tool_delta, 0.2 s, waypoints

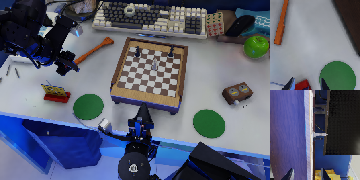R 22 513 298, 15 0 99, -1 -100 0, 31. L -183 470 425, 30 85 43, 82 0 -57, 29. Camera 605, 0 82 58, 100 0 0

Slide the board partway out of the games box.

R500500500500500500499 L501502501500500500501
